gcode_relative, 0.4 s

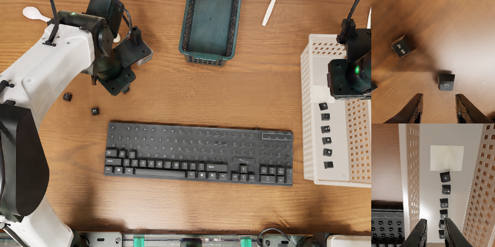R 326 -291 142, 6 -3 -100, 3 -100 3, 16. L 377 176 45, 3 -1 -100, -74 -67 -2, 31. Camera 133 3 719, 21 2 -98, 1 -100 -2

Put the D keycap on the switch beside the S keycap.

T1 G91 G1 X3.3 Y-10.9 Z-72.6 A-0.3 B0.5 C1.6 S17.0
T2 G91 G1 X-0.1 Y-1.3 Z0.3 A-0.4 B0.0 C0.0 S30.6
